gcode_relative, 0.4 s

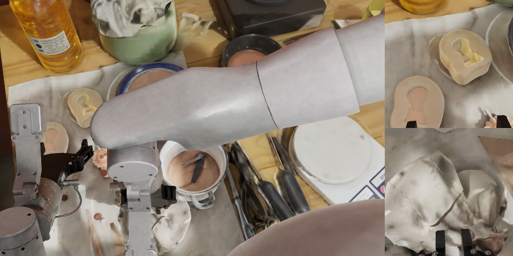R 313 72 84, -5 0 -100, 18 98 -1, 14. L 455 204 96, 78 -14 -61, -17 -98 1, 71. Camera 102 55 810, 42 -11 -90, -25 -97 0

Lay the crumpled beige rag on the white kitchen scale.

T1 G91 G1 X-0.2 Y-0.3 Z-0.8 A0.0 B0.0 C-0.1 S0.0
